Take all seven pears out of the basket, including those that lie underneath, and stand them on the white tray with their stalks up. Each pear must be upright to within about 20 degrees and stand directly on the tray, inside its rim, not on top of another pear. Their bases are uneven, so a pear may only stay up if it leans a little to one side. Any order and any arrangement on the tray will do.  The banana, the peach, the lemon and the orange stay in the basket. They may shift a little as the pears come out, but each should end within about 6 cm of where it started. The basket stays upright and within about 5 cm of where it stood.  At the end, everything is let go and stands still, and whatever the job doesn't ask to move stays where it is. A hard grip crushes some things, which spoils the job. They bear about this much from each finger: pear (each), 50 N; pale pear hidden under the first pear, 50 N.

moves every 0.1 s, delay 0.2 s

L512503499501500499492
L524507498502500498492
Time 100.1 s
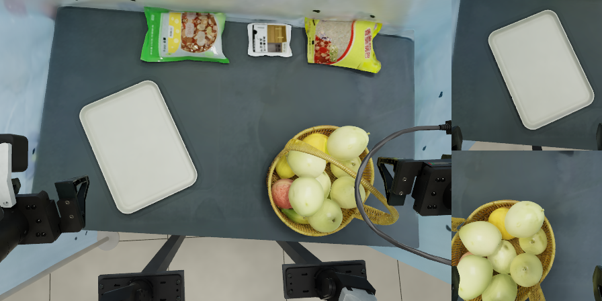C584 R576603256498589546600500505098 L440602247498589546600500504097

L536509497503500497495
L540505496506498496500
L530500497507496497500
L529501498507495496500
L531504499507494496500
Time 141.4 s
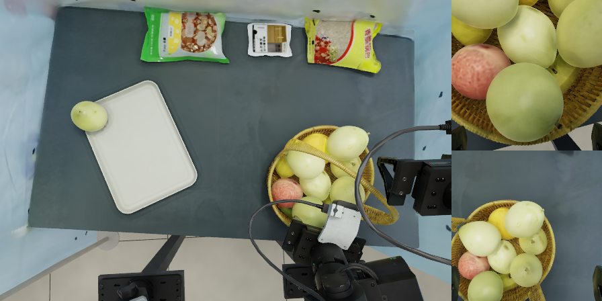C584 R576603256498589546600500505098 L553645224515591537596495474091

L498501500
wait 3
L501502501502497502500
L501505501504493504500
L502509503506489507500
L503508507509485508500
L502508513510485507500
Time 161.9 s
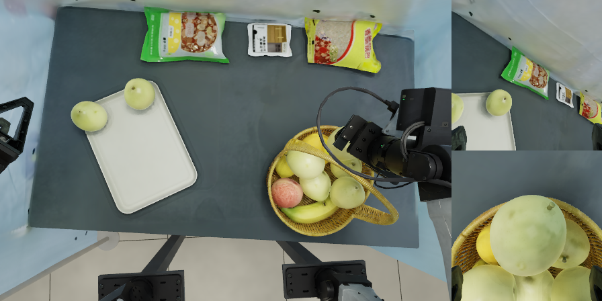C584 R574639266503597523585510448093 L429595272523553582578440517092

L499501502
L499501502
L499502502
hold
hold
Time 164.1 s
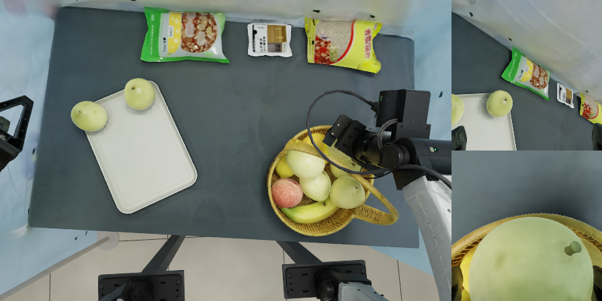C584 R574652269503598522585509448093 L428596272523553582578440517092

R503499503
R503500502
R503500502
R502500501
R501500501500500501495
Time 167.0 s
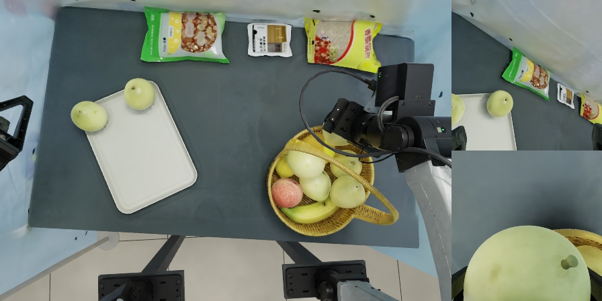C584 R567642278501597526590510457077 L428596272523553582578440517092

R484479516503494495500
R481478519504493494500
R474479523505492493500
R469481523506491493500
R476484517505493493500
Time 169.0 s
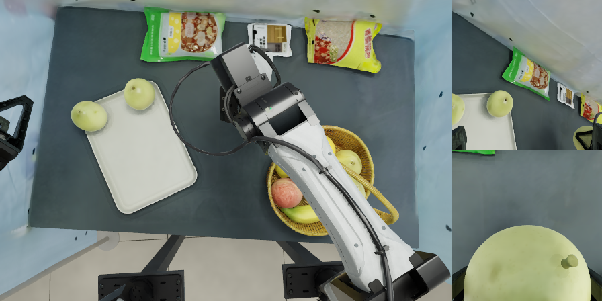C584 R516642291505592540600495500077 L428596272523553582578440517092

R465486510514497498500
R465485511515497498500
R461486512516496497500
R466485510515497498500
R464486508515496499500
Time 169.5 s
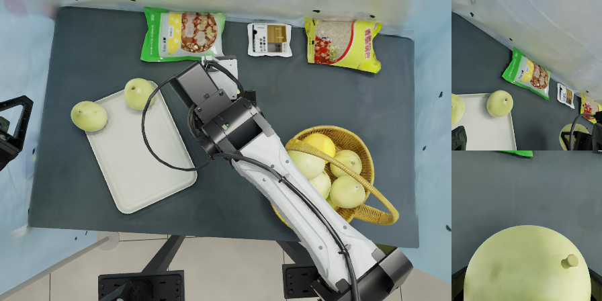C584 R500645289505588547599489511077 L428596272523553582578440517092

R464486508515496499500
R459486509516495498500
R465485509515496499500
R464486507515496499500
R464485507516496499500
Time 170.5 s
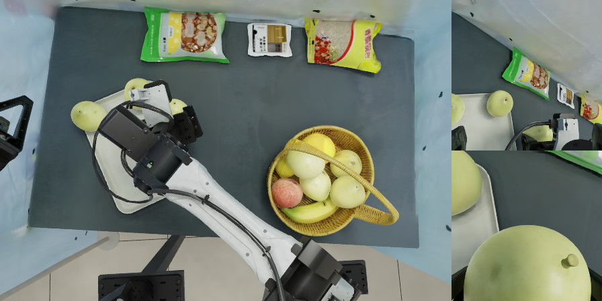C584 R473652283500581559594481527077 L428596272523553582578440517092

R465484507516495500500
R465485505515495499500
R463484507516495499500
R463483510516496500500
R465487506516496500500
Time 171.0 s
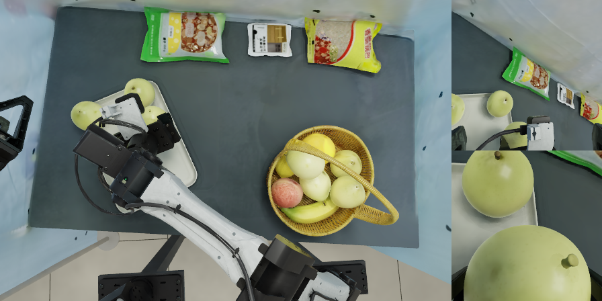C584 R460655282496576565591476534077 L428596272523553582578440517092

R469487504515496500500
R473485506514497500500
R480479509513499502500
R483478510513500503500
R486479509512500502500
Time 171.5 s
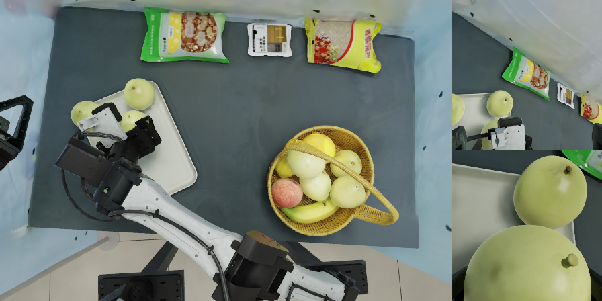C584 R450660280493572569587471540077 L428596272523553582578440517092

R484481508512500503500
R484483507512500503500
R485484506511501503500
R487484507511501503500
R488485508511501503500
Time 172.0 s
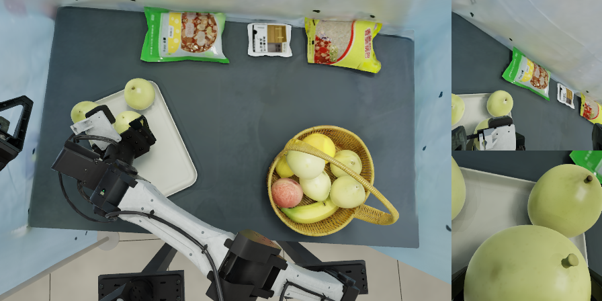C584 R447662280492570570585469541077 L428596272523553582578440517092

R490484508510502503500
R491482508510502503500
R493482507510502503500
R493479507510502504500
R493477507510502504500
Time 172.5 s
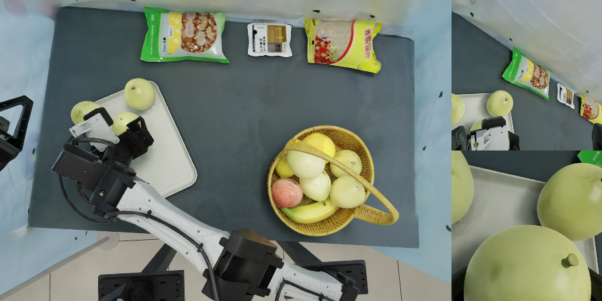C584 R445664280491570571585468542077 L428596272523553582578440517092

R494479506509502503500
R496480506509502502500
R496481505507502502500
R497484505506502502500
R499487504504502502500
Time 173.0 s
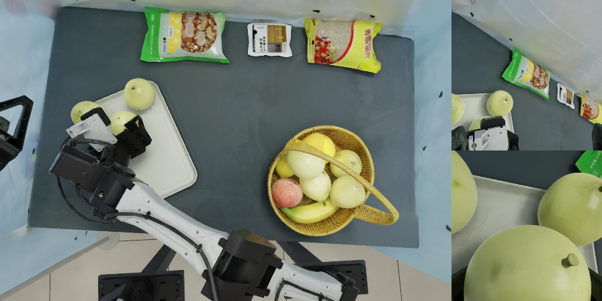C584 R444662280491566574586467540077 L428596272523553582578440517092

R498488504503501502500
R498490503
R498492501
R499496500
hold
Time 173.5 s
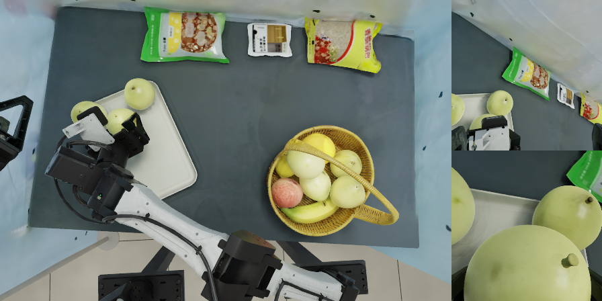C584 R444659282491563577586466537077 L428596272523553582578440517092

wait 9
R500502499
R500505498
R500505498
R500508498
R500509497
R500508497
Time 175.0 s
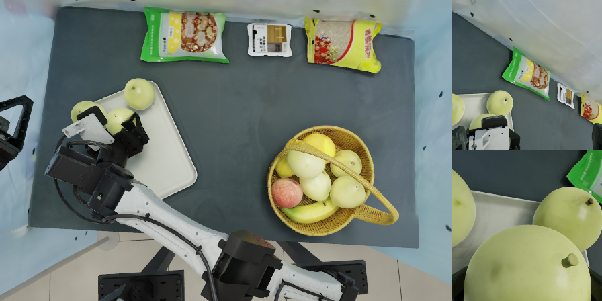C584 R444660282491563577586466537077 L428596272523553582578440517092

R500509497
R499508497
R498507497
R498508497
R499510497
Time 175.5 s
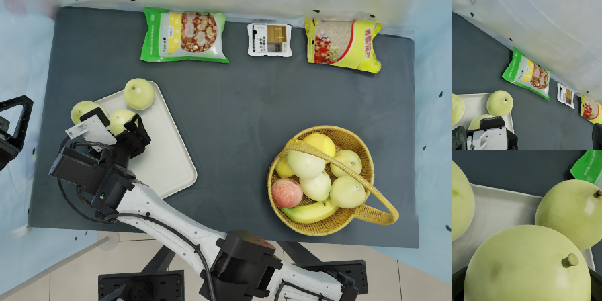C584 R444663281491563577586466537077 L428596272523553582578440517092

R500511497
R500513497
R500513497
R499511497
R500511497
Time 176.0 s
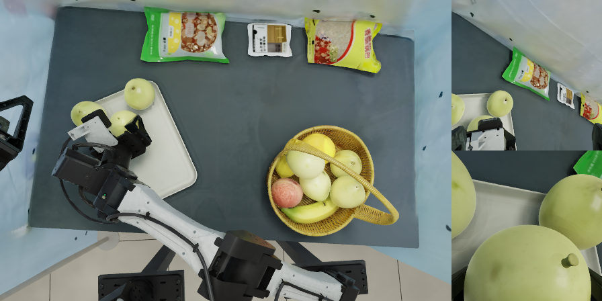C584 R444664281491563577587467537077 L428596272523553582578440517092

R500509497
R500508497
R500509497
R501509497
R501508497
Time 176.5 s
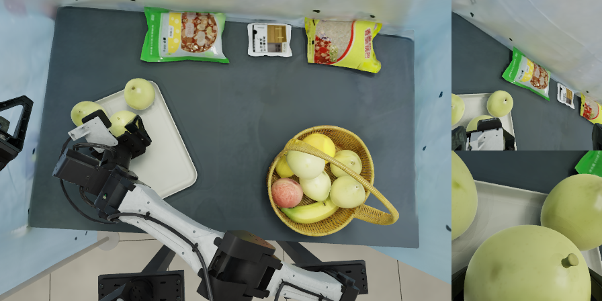C584 R444665281490562577587467538077 L428596272523553582578440517092

R501506498
R500503500
hold
hold
hold
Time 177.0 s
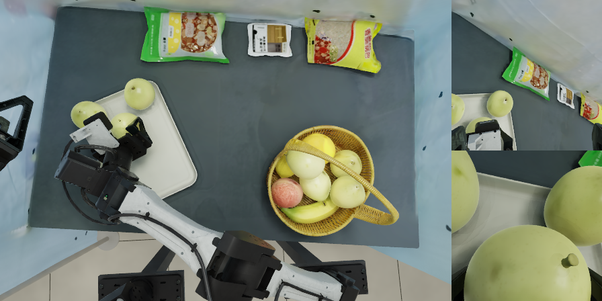C584 R444666280491563577586467538077 L428596272523553582578440517092

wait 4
R500501500500500500515
R500501500500500500515
R501502500499500500510
R502503499
R503504499
R503504499
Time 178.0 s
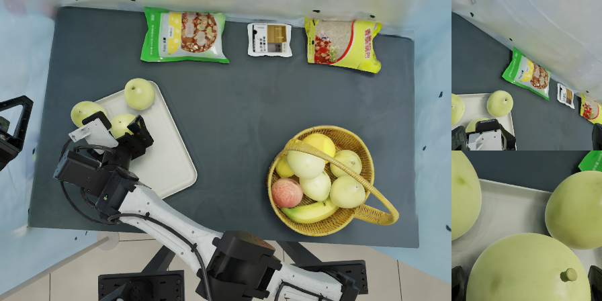C584 R443666281489562578587468537091 L428596272523553582578440517092

R503497493
R502490487
R503485484
R503480482
R504475482500499498500
R508477483499500497500
R513483484498500495500
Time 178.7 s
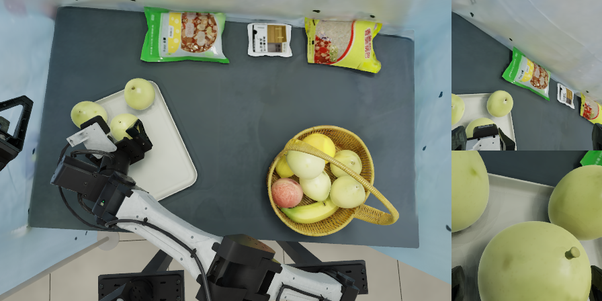C584 R442662277489563577587469538091 L428596272523553582578440517092

R517490484498500493500
R523492482497500491500
R526491481497499490500
R533489478496498488500
R539487477495498487500
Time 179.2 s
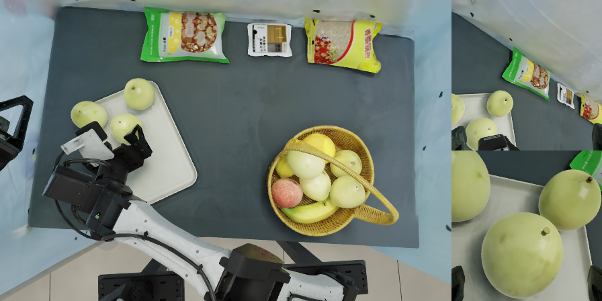C584 R447657271492565575585465540091 L428596272523553582578440517092

R545487478495497486500
R548489479494497485500
R544493481494496485500
R545495483494496484500
R548497484493495484500
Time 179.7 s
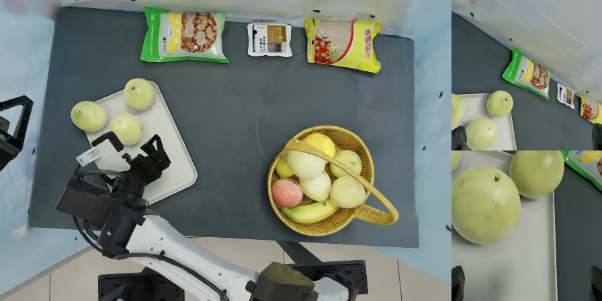C584 R460651265498569572581458542091 L428596272523553582578440517092

R554497484493495483500
R541497487494496486500
R542497489493496486500
R545500489493496486500
R555501486491496483500
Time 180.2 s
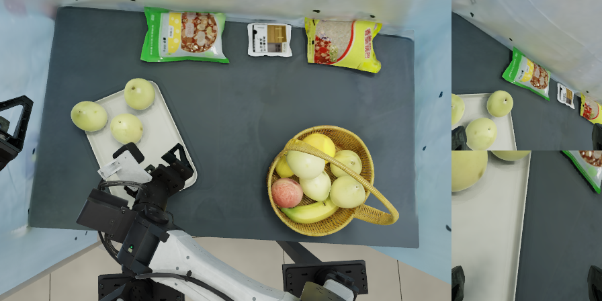C584 R473647260503571570573451547091 L428596272523553582578440517092

R545500488492497486500
R543499488492496487500
R547502486491496486500
R555503483490496483500
R545502486491497486500
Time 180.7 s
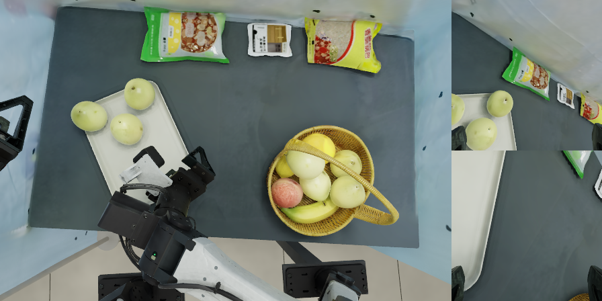C584 R487645257510573568566444551091 L428596272523553582578440517092

R545502486492496486500
R548503484491496485500
R556503482490496483500
R545502486491496486500
R546502486491496486500
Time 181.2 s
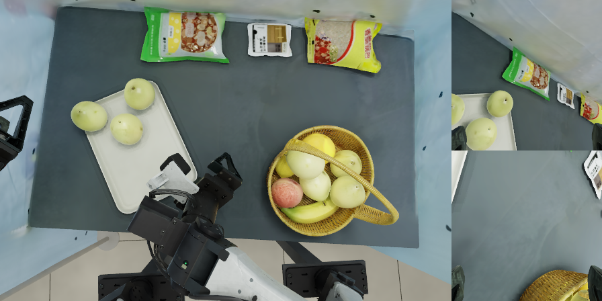C584 R503642253518574564557439555091 L428596272523553582578440517092

R549504484490496485500
R557505482490496483500
R545504485491496486500
R545504487491496485500
R548505488490496484500
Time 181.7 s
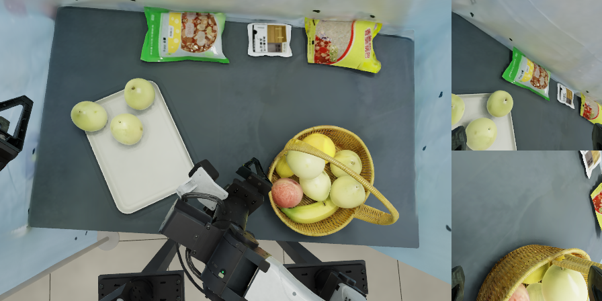C584 R517640250523575562550436559091 L428596272523553582578440517092

R548507488490496484500
R550506491490496484500
R547506494491496484500
R540508494491496486500
R536508495491496486500
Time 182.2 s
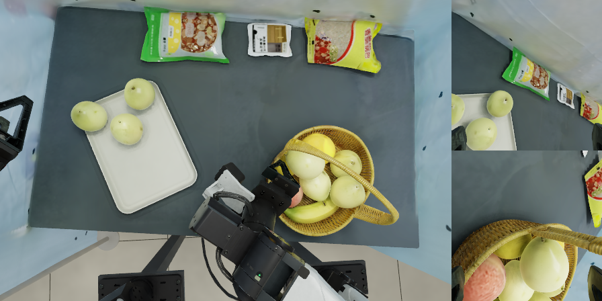C584 R532640249530575559541434563091 L428596272523553582578440517092

R532508497492496487500
R529508497493497488500
R526508498494497490500
R522508499495497491500
R520508500496497492500
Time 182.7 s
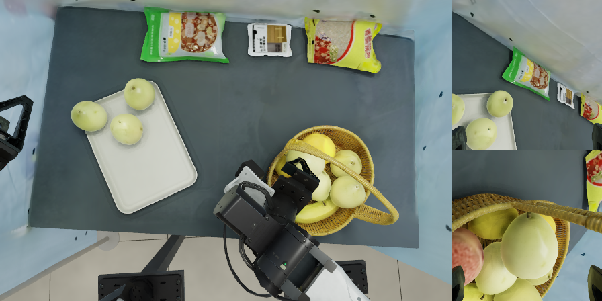C584 R540641250536575556534434567091 L428596272523553582578440517092

R516507499496498494500
R514507500497498494500
R513508500497498495500
R514510500497499495500
R514510500497499495500
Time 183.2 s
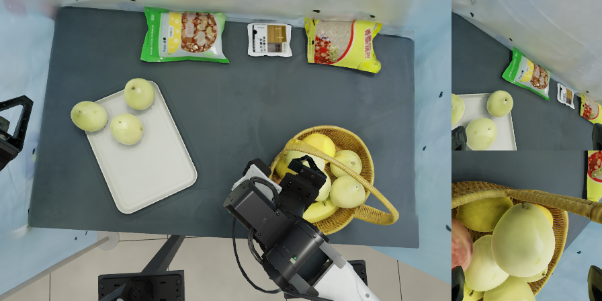C584 R543642251537575555531434568091 L428596272523553582578440517092

R512508499497499496500
R510507498497499496500
R509505497497499496500
R508505496497499496500
R509506496497499496500
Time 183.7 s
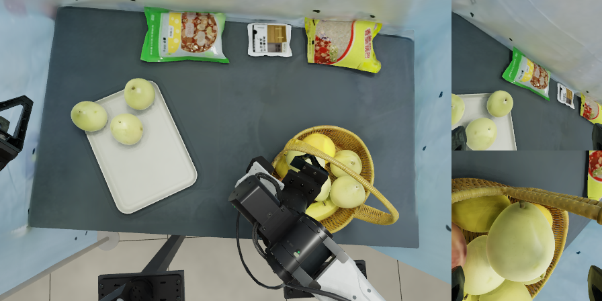C584 R544643252538575555530434569091 L428596272523553582578440517092

R509506496497499496500
R508505496498500497500
R505502498
R502500499
hold
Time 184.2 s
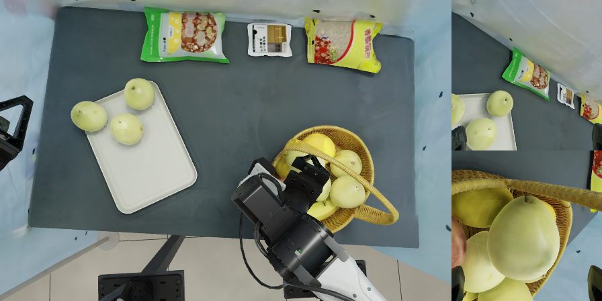C584 R546644251539575554528435570091 L428596272523553582578440517092

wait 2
R502505503503502499495
R503511506506504498495
R506516509506504497500
R505517513506504499500
R504517515505504500500
R502515514503503500500
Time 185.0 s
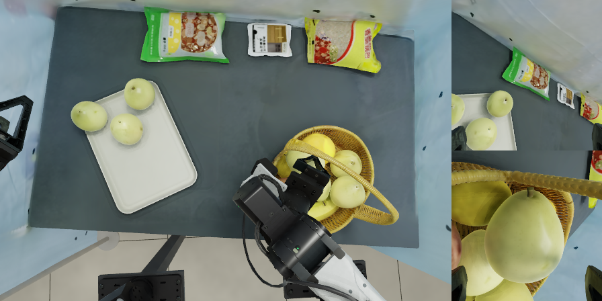C584 R549647252543571556528431567087 L428596272523553582578440517092

R500513513
R500511511
R501512509
R501512508
R501513508
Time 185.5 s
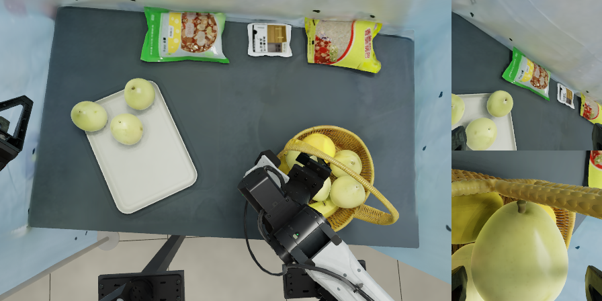C584 R551651256544570557530429564087 L428596272523553582578440517092

R500511507
R499509506
R497508504
R497508503
R497508502
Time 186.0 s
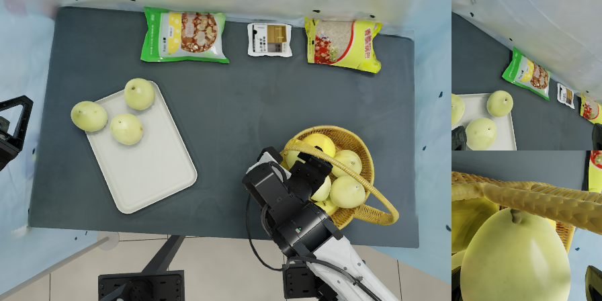C584 R552652258545569557530428563087 L428596272523553582578440517092

R497508501
R498506501
R499504500
R499502500
hold
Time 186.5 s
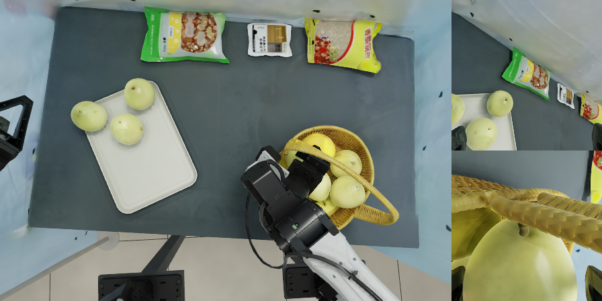C584 R552654258545569557529429564087 L428596272523553582578440517092

R499501499500500500495
R499501499500500500495
R499501499500500500489
R499500499500500501489
R499500500500500501489
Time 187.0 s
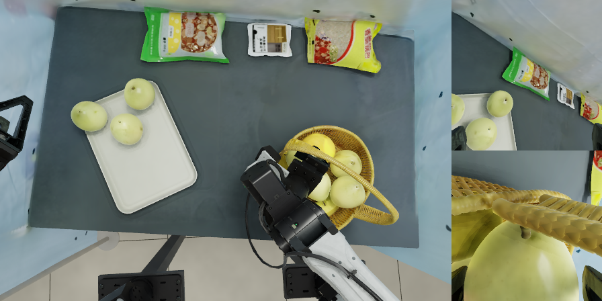C584 R552654258545569556529429564076 L428596272523553582578440517092

R500498501501500500489
R500498501501500500495
R499498501501500500495
R500498501501500500495
R500498501501500500505
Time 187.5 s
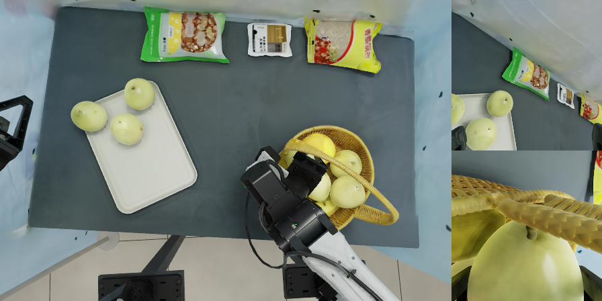C584 R551655258545570556529429565073 L428596272523553582578440517092

R500498501
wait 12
R500492497501500502500
R499486494501500503500
R499481490501500504500
R498479487501500505500
R495480484500499506500
R492481483500499507500
R490481482500499508500
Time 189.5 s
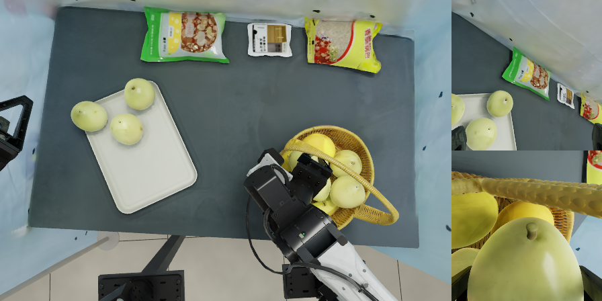C584 R552649255542569559532428562073 L428596272523553582578440517092

R489481481500499509500
R488481481501499510500
R488481482501499510500
R486481482501499511500
R484481482500499512500
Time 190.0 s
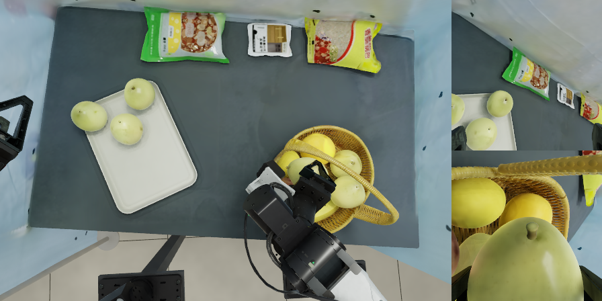C584 R549644249536571561536429561073 L428596272523553582578440517092

R479480483501498513500
R475480484501498515500
R466481488501498517500
R459482492502499518500
R453486497502499519500
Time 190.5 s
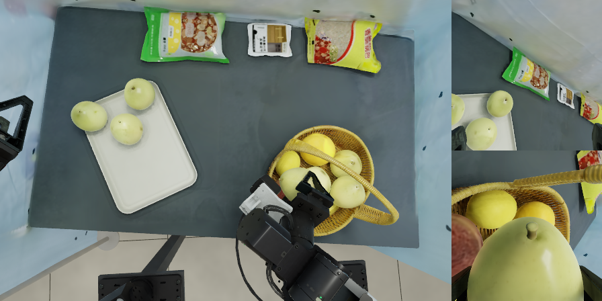C584 R540638244522573565543433560073 L428596272523553582578440517092

R450492501501499518500
R452497504501499517500
R449499507502499518500
R445499509503499520500
R440499510503499521500
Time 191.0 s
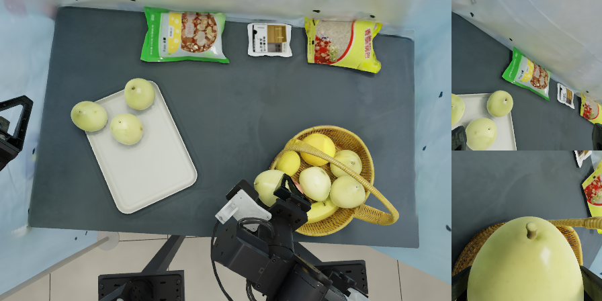C584 R527637244512573567551438559073 L428596272523553582578440517092

R450497508503499519500
R449497508503498519500
R447497509504498520500
R440501510504498521500
R448498508503498519500
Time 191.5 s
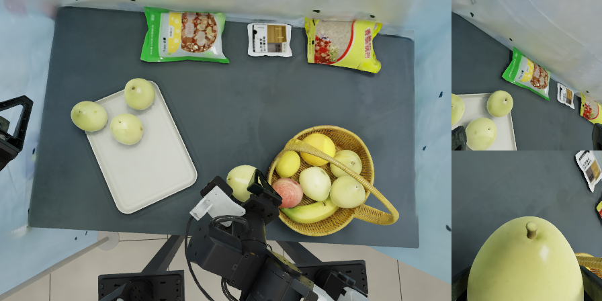C584 R513641247501572570559443558073 L428596272523553582578440517092

R446495508503498520500
R443492509503498522500
R436494510504497523500
R445494507503497520500
R445493507503497520500
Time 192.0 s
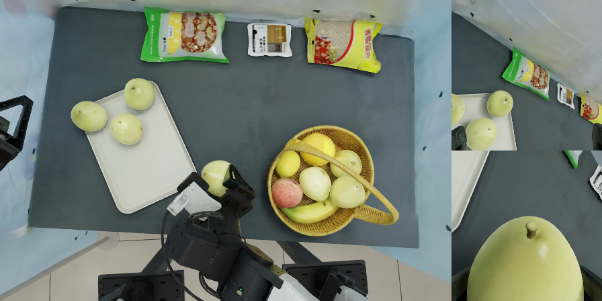C584 R499645249491569572566450556073 L428596272523553582578440517092

R441491507504497522500
R434492509504496523500
R443491506503496521500
R443490506503496521500
R441489507504497523500
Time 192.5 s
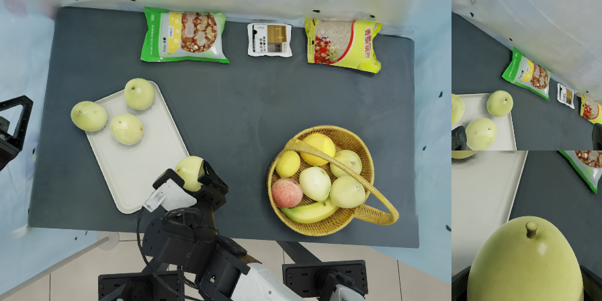C584 R484649252481565574571457556073 L428596272523553582578440517092

R433491508504496524500
R442490505503496521500
R442489505504496522500
R440487505504496524500
R433489506505496526500
